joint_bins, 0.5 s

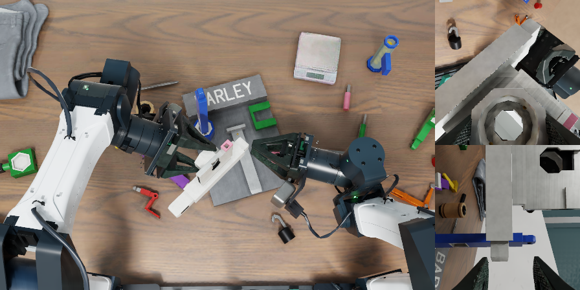R joints 14 89 18 68 -60 -91, 269 -37 189, 29 96 -3, 3 2 100, 33. L joints -10 91 71 -73 62 -34, 241 61 227, -16 -87 -47, 54 -48 69, 46. Camera 22 38 925, 33 0 -95, 0 -100 0

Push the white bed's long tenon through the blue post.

126 126 128 125 127 127 92 128 128 128 128 128 128 0
